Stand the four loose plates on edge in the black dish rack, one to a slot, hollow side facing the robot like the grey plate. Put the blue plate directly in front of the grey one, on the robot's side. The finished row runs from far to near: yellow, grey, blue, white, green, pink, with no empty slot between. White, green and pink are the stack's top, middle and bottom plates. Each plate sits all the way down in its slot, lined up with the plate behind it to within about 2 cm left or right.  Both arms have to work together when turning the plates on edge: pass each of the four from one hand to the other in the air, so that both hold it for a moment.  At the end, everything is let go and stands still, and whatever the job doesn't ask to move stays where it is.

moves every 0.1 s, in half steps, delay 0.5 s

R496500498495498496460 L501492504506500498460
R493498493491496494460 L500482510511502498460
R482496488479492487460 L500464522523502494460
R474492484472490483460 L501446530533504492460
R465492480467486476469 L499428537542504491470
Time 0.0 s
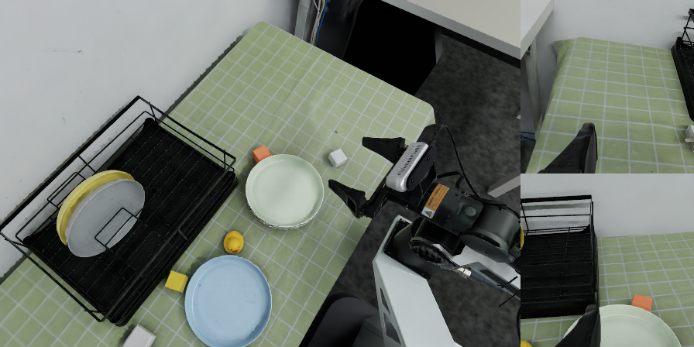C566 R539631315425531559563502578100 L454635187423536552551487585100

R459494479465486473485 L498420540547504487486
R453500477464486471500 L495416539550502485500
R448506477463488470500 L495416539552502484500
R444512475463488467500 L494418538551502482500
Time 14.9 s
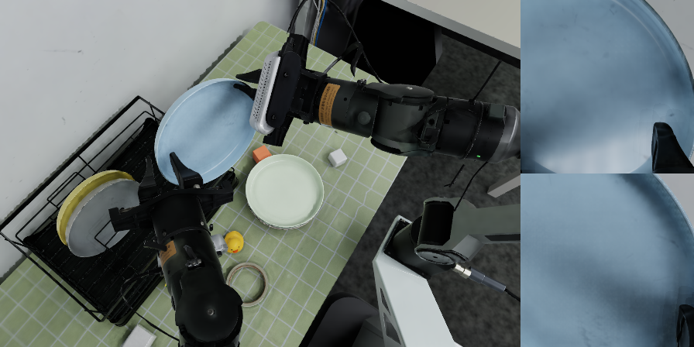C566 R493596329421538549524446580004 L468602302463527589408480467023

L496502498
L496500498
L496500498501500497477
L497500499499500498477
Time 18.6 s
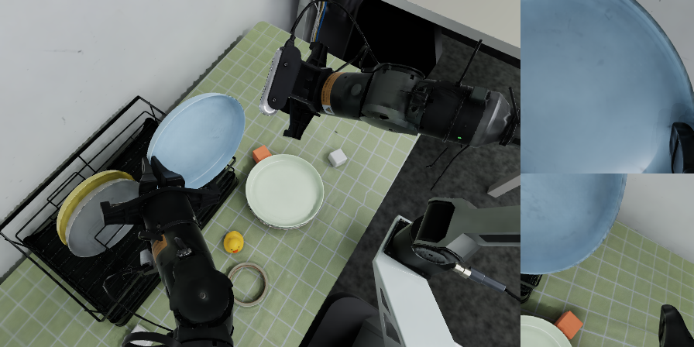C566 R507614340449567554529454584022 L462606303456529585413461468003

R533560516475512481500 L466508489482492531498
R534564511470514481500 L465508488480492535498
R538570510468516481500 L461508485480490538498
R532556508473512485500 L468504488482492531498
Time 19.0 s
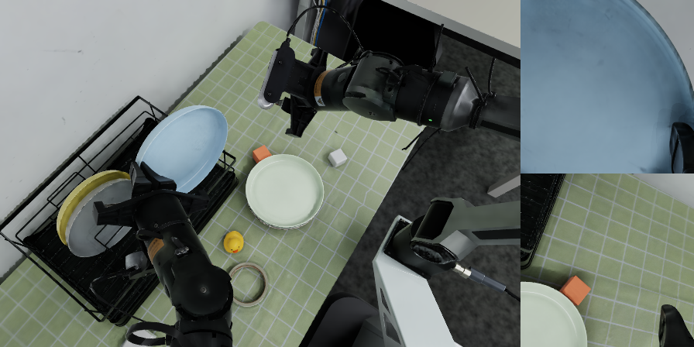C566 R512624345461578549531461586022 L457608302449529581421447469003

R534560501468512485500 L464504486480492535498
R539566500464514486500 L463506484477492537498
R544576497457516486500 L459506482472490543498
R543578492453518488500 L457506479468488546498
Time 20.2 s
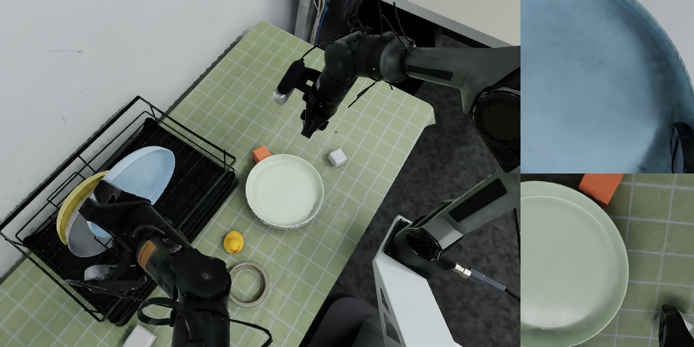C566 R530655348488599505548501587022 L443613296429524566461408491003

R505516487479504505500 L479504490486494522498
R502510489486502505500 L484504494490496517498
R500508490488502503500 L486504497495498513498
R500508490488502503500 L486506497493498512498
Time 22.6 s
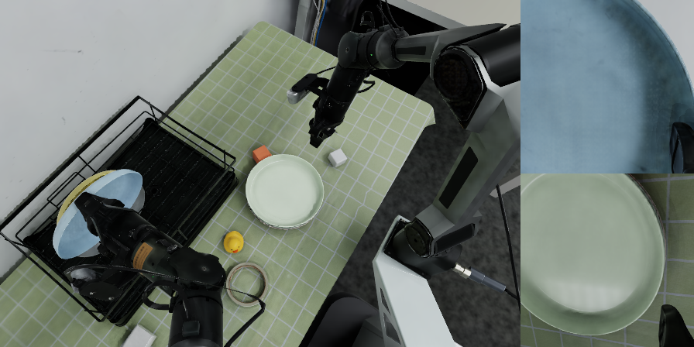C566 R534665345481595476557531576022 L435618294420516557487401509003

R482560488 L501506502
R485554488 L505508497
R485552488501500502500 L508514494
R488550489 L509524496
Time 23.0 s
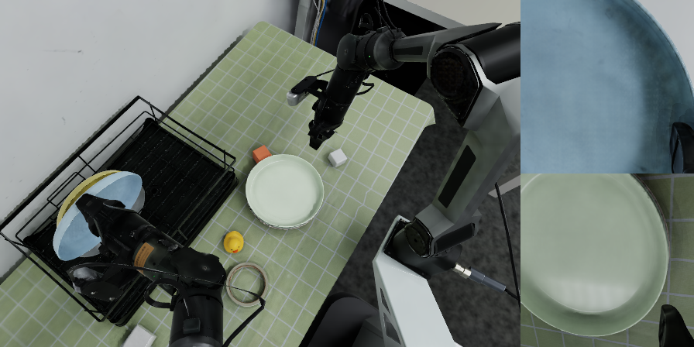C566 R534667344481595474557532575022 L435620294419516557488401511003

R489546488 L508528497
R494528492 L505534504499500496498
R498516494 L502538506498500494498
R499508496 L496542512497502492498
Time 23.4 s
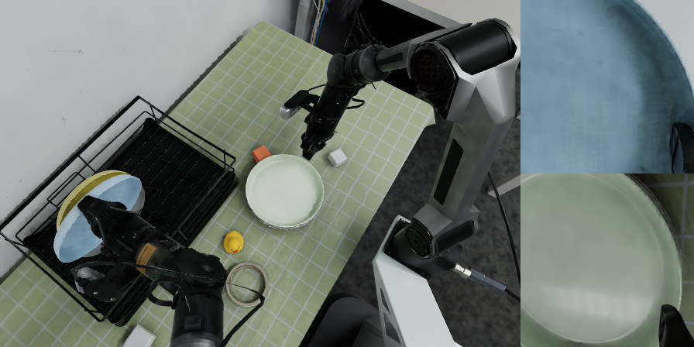C566 R531677342481595474558532575022 L434622293419515556490401512003

R501506497 L490546514498502489498
R501504497 L491548518498502487498
R501504497 L486546519498502487498
R501504497 L491532516499500488498
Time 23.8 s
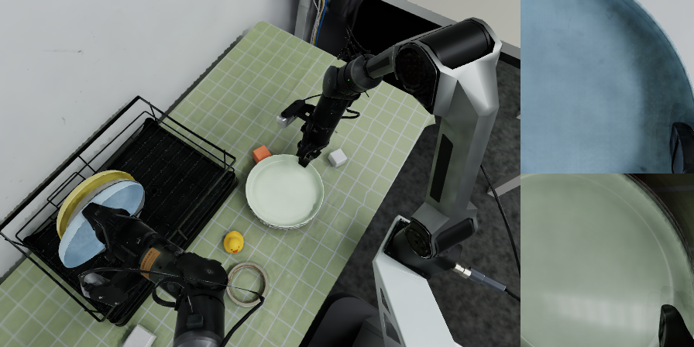C566 R530683341480594474558533575022 L434627293418516555489401513003

R501502497502498499477 L492526513500500490498
R499502498502498499477 L493524512500500490498
R500500500500500500490 L493524512500500490498
L494524509500500490498
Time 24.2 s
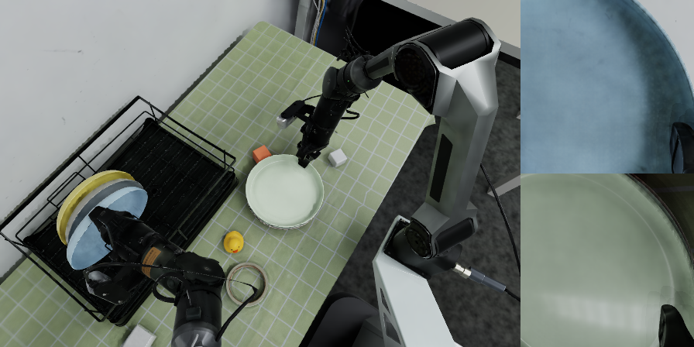C566 R530683341480594474558533575022 L433635294419521555486402517003

L496520508500500490498
L496518508499500491498
L496516508500500493498
L496516508500500493498
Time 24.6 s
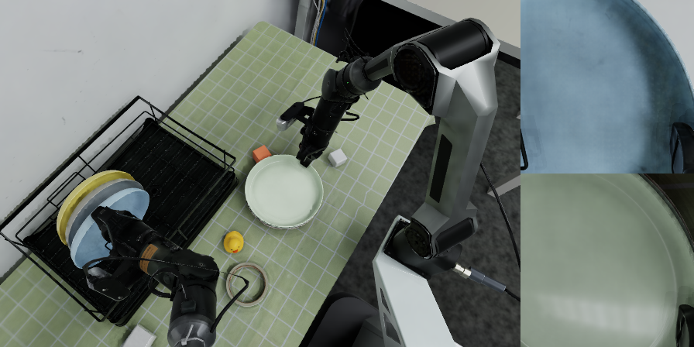C566 R530684340480595474557532576004 L431640295420524555483403518003

L497512507502500492498
L497506507503498493498
L499502506503498493498
L501500504
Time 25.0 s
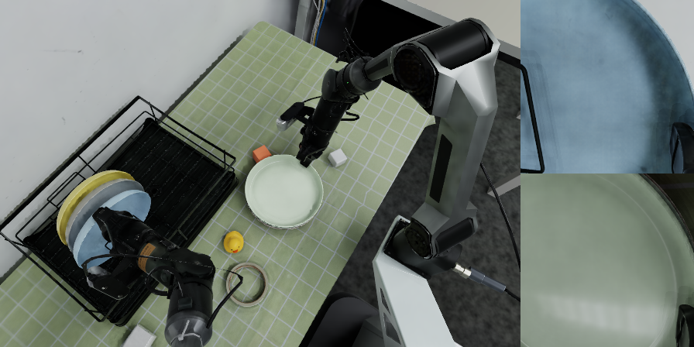C566 R530684340480595474557532576004 L430643296421527555481404520003

L501500504
L501500504
hold
hold
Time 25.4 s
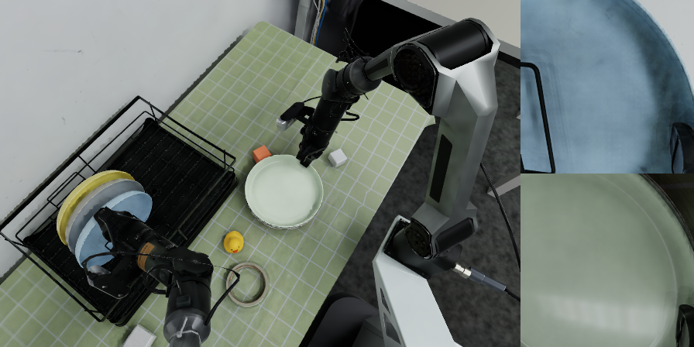C566 R530684340480595474557532576004 L430645297421529554479404521003

hold
hold
hold
hold
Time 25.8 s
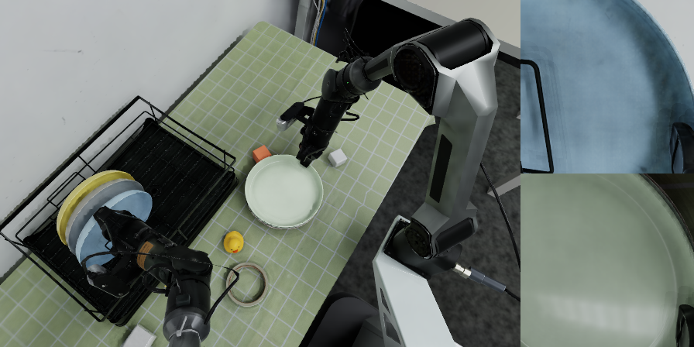C566 R530684340480595474557532576004 L430645297421530554478405520003

R503486501 L500500500501500502521
R506472498 L500500500501500502521
R515446494 L500500500500500500514
R525422490
R523438484
R527436479499494498497 L512496492
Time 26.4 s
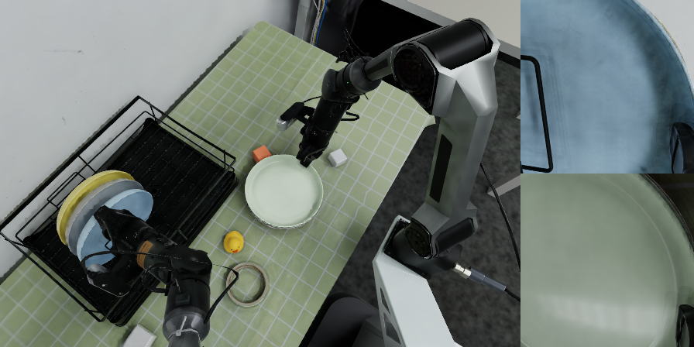C566 R530684340480595474557532576004 L430645297421530554477405520006

R530430477501492497497 L520490484
R530428480501492497497 L524488482
R524422489510488493497 L546470476507500496500
R516418499522484490497 L567456471513502491500
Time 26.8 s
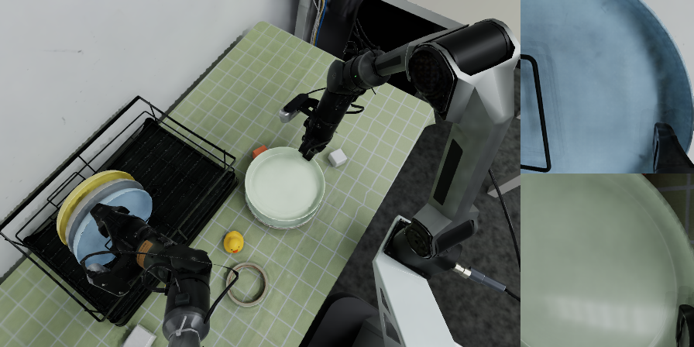C566 R531676342479595477559531575004 L430645297421530554477405519022

R504414509534482489497 L570446479524502482500
R495416518541480489497 L563444489533502473500
R489422522545482491497 L553448496535502466500
R485424525546484493497 L552452498536504464500
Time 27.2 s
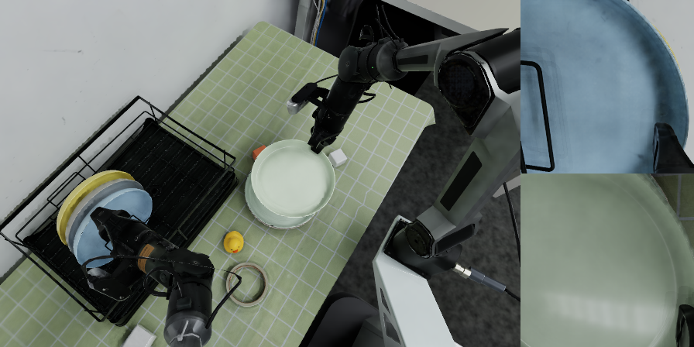C566 R534666341481596480557528577004 L431644295421530554477405520022

R480424528549484498497 L558456500535506462500
R474422532552486501497 L559458498535508462500
R466418532552486506497 L561458497534508460500
R464418529552486508497 L560458496534508460500
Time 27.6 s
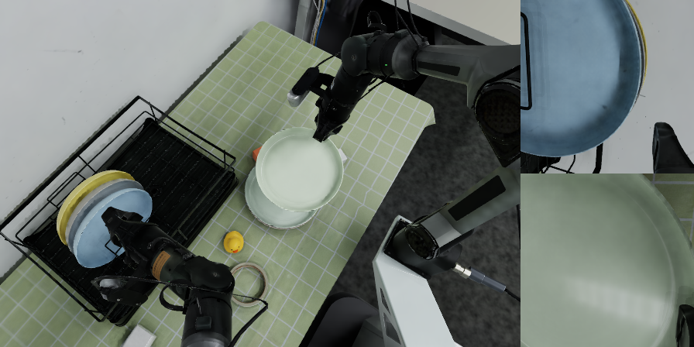C566 R535654343487599496552510585004 L440634293424528558470405507022

R458418524549486512497 L562456495532508459500
R455416519548486518497 L562458492532508459500
R449416510546484522497 L564458491531508457500
R443414505546482525497 L563458489531508457500
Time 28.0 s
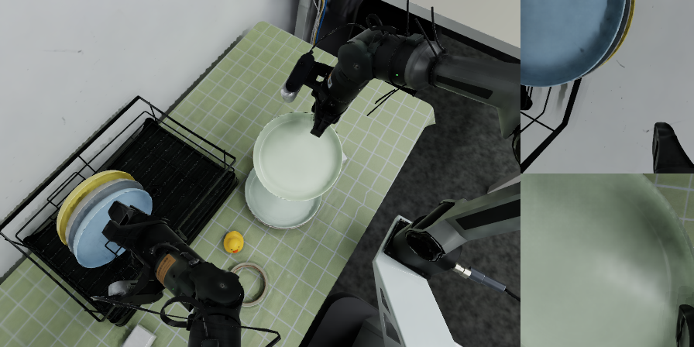C566 R531643347489597520545488588004 L447625293430529565453412489022

R439412495544478526497 L563458486530510455500
R434410489541476528497 L564458483530510455500
R435412479537474530497 L561462483528510457500
R436416473533474531497 L561464483524510457500
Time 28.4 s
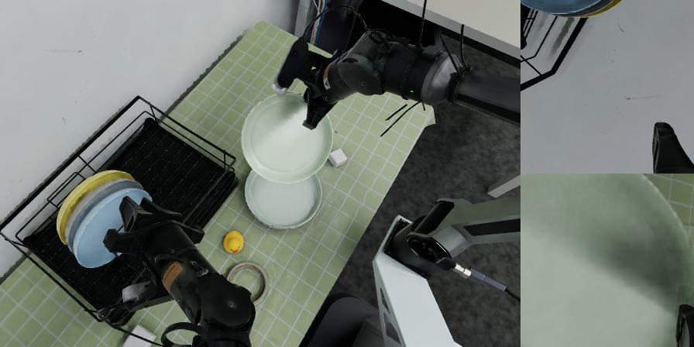C566 R525631350481589542541468585004 L455617292437529572437426475022

R453434477526480524497 L549476486518508466500
R453436469521478524497 L544478487516508470500
R451434460522476526497 L543480485516508470500
R455440463518476524497 L540484487513508472500
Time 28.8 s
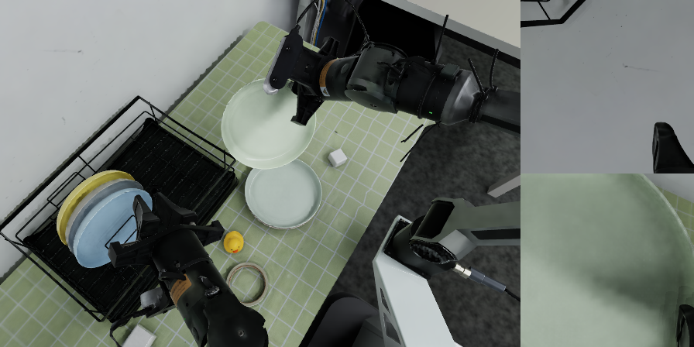C566 R515620349465574557537455581004 L463608290445527579423447465022

R456440457517474525497 L535488491509508477500
R460444455516474523497 L529494493505508482500
R464448454515476522497 L526498492504506485500
R474458465511482517497 L523502494502506489500
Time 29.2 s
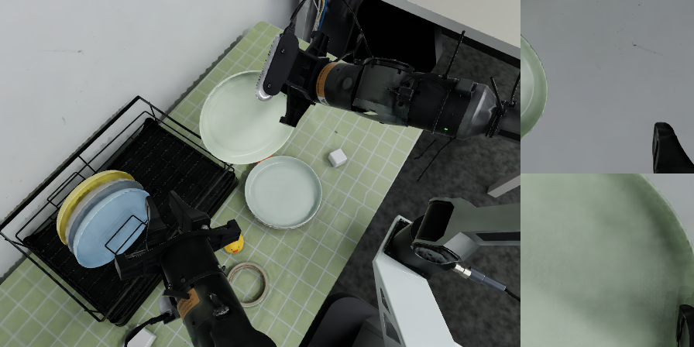C566 R507611345450562561534450579004 L469602288452526583415465462022

R479462469510484515497 L519504497502506492500
R483466471509486513497 L518506498500504493500
R484468470508486512497 L516506499500504493500
R485468471508486512497 L516506499499504496500
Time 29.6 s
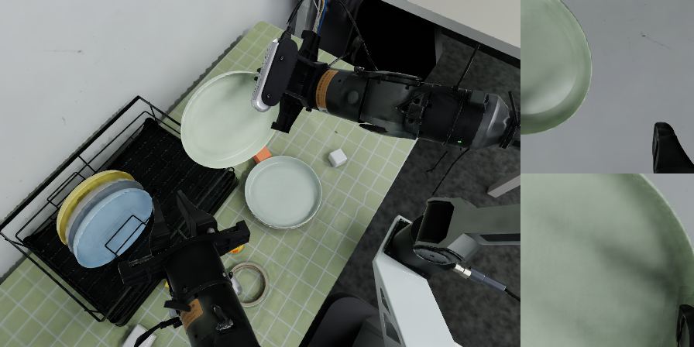C566 R500605339437551558530448580004 L472599287455526586411475461022

R488470475507488510497 L513504498499504496500
R492474481506490508497 L513504498
R494476480506492508497 L509504499
R494476480506490508497 L504502499
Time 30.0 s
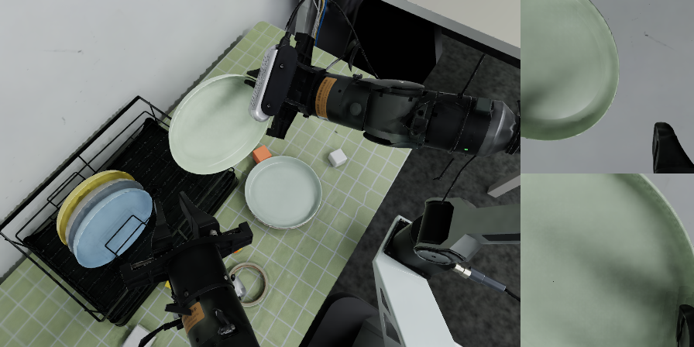C566 R497601335430545555528447580004 L473599286456526586411478461022

R493476478504490509497
R494476480506490508497
R497478485504492507497
R498480489503494505497
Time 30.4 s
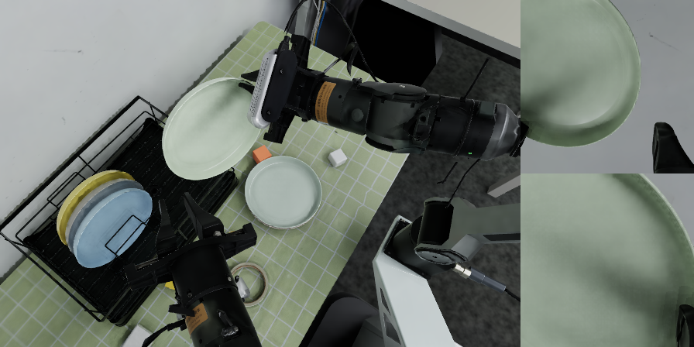C566 R495599333426543552526446580004 L474599286458526587410479463022

R499482491503496505497
R499482491503496505497
R500482493503498505497
R501482494503496505497
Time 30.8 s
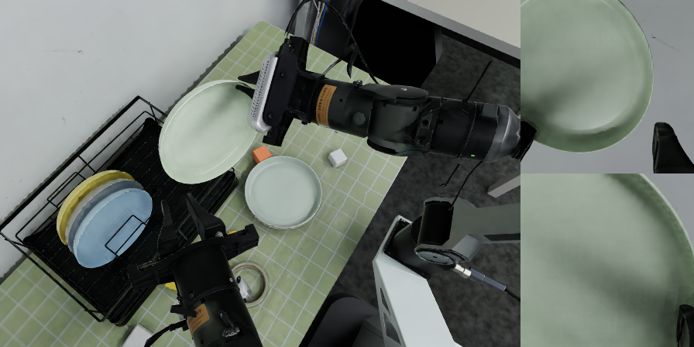C566 R494598331424541550525447581004 L475599286458527587409479463022

R501484494
R501488497
R500494500
hold
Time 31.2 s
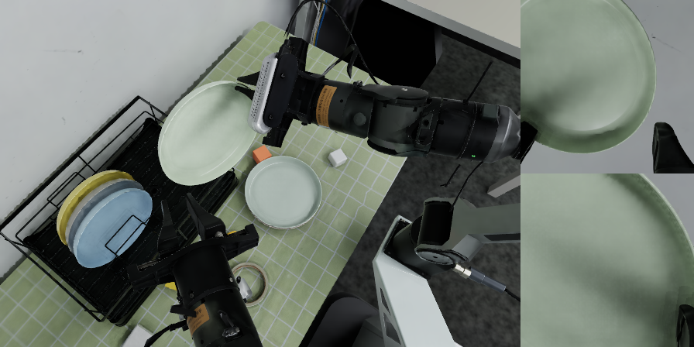C566 R493598330423540550524447581004 L475599286458527587409479463023

hold
hold
hold
hold
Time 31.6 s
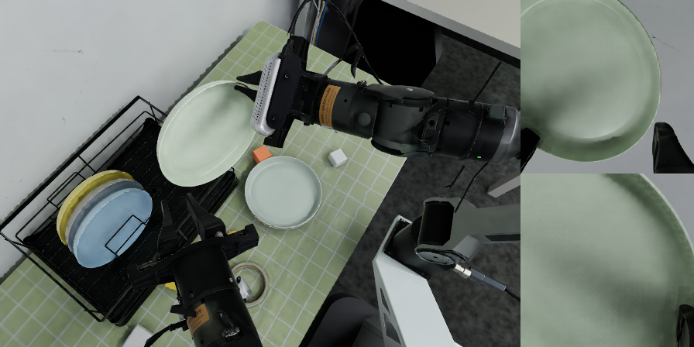C566 R493597329422539549523446581004 L475599286458527587409479463023

L492504513
L485506527500502500500
L475512548500504500500
L469518562500506500500
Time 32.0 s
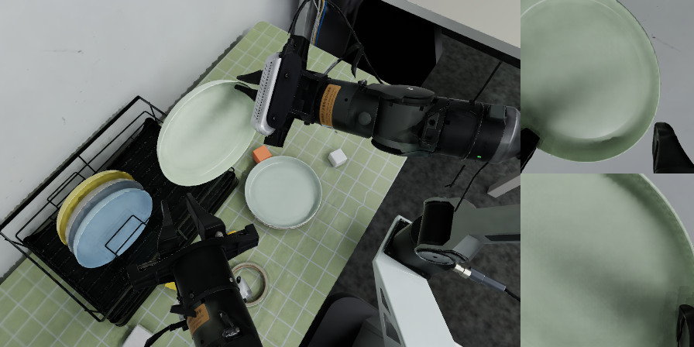C566 R493596329422538549523446581004 L475599286458527587409479463023

L471520561500506500500
L477520552
L481516544
L483514536
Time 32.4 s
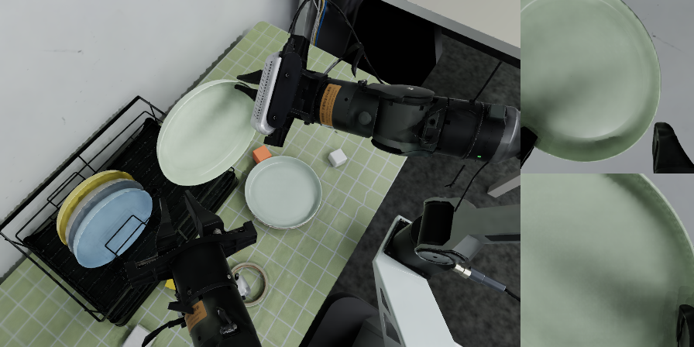C566 R493596329422538549524446581004 L474599288459527587409480463023

L484512530
L488512525
L489512522
L489512522
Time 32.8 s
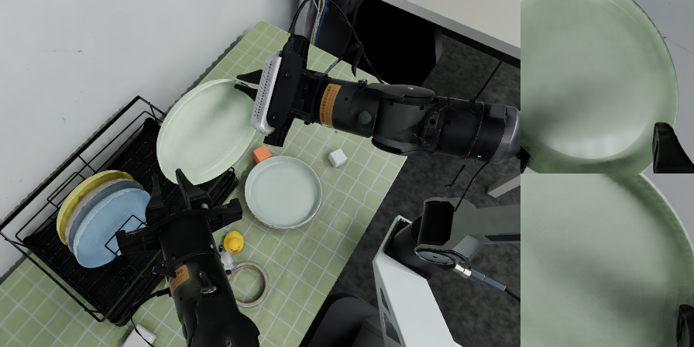C566 R493596329421538549524446581004 L470601296462527589408482466023

L487512523
L487512523
L490510517
L492510510
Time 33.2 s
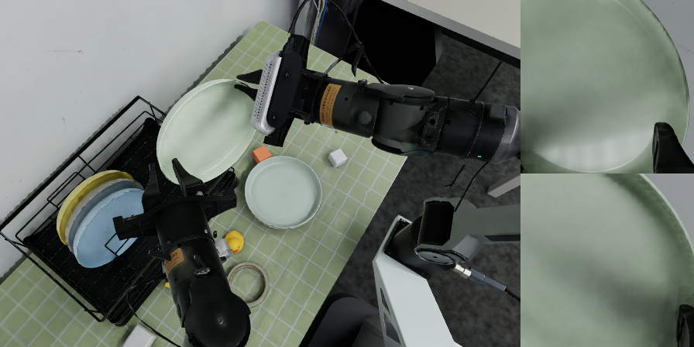C566 R493596329421538549524446581004 L469602300462527589408482466023

L495508506
L495508506
L495508506
L495508506
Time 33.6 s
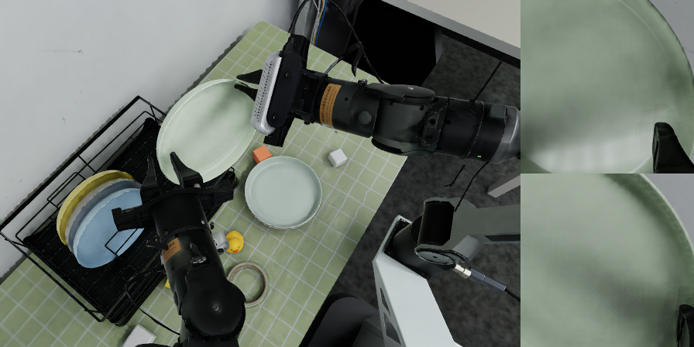C566 R493596329421538549524446581004 L467603303462527589408483466023

L495508503497502502478
L497504502498502501478
L498502501498502501490
hold
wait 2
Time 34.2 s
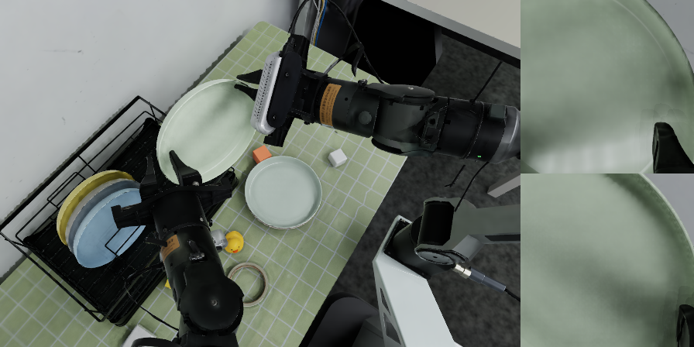C566 R493596329421538549524446581004 L467604304462527589408482466016

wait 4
R500500500500500500520
R500500500500500500520
R500502500500500500515
R503508501 L499492498
R503510501 L496488498505496497498
R503510501 L496488498505496497498
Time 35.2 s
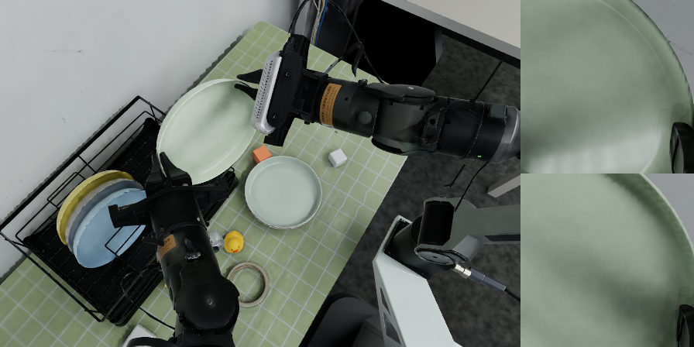C566 R493596329421538549524446581006 L466604304462527589408481466003

R503510501 L495488496505496497498
R515504494 L495490496
R529498485 L496490498
R555494477500504493500 L498492497
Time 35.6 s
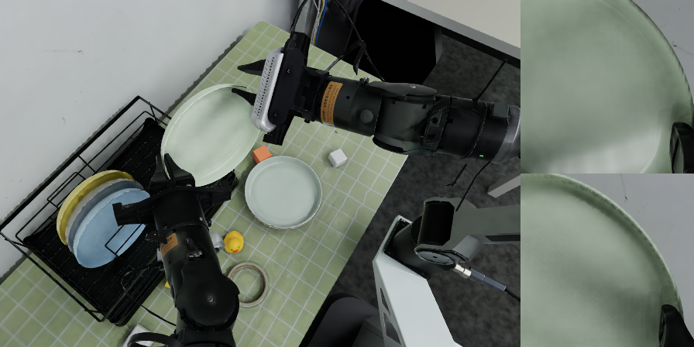C566 R493595329421537548525447581022 L467606304464529589407479469003

R573494472495508489500 L499492498
R558502482495508489500 L499494498
R536534510489512481500 L496498498497500507498
R518560534485518474500 L492502498495498511498
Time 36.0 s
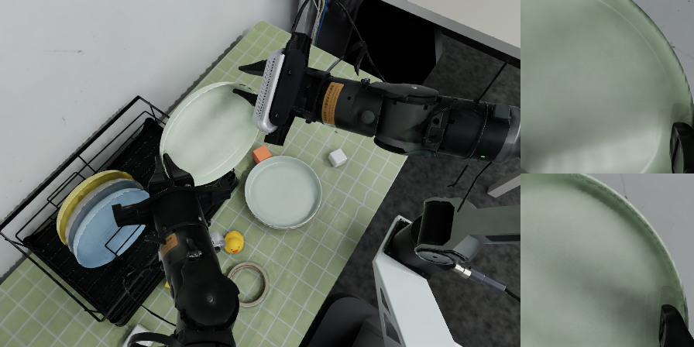C566 R494594329421537549524446581022 L467606304463529588407481467003

R513558537486516476500 L492502498496498512498
R512566543485518474500 L486506497492496517498
R513572547484518472500 L481512496490496524498
R511564541483516475500 L483514497488496525498
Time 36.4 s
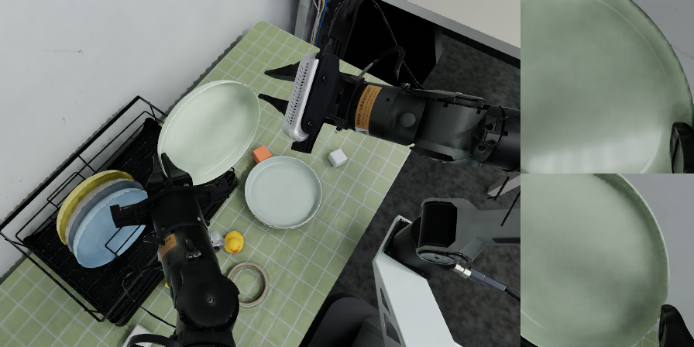C566 R503593325423540550525446581022 L466605304462528588408481467003

R517568539480518475500 L479520495485496527498
R520574540478518471500 L477526494481494532498
R518564534482516476500 L481528496481496530498
R521568531479516476500 L478532496478494532498
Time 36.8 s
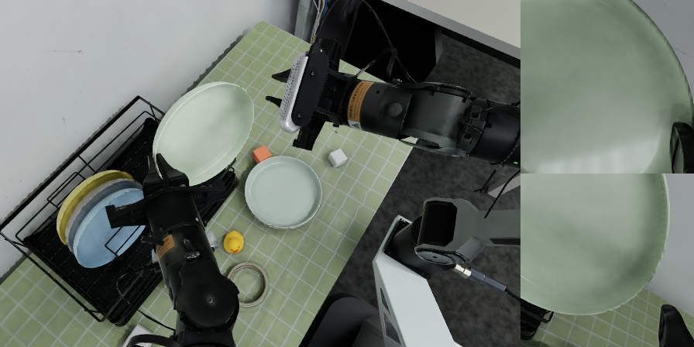C566 R506601330433552553526449582022 L464604303459527587410474465003

R525574534476516475500 L478532493476494533498
R522564529478514479500 L482530495479496529498
R527570525474514479500 L481530493477494530498
R530574523471516479500 L480532492475494531498
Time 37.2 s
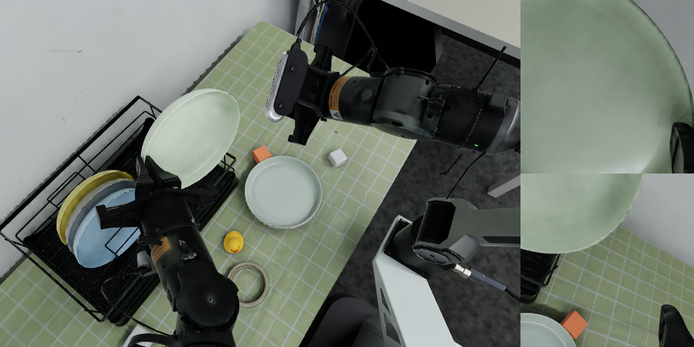C566 R508612337447566553527454584022 L460604302453524585416460465003

R525562519475512481500 L484530494477494527498
R530568516472514480500 L482530491474494530498
R533572516468514481500 L480530489472494534498
R528560513473512485500 L487528492476496526498
